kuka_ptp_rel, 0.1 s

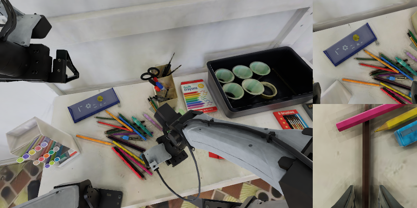R joints 44 98 49 -39 -22 -84, 154 5 14, -23 30 -93, 79 62 1, 27. L joints 14 76 99 -85 6 10, 271 280 321, 48 1 -88, 3 -100 0, 98. Camera 58 -1 567, 51 9 -86, 10 -99 -4

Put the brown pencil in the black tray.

R: PTP_REL {A1 0.10, A2 -0.31, A3 -0.38, A4 0.42, A5 -0.06, A6 -0.25}
R: GRIP(27.3)
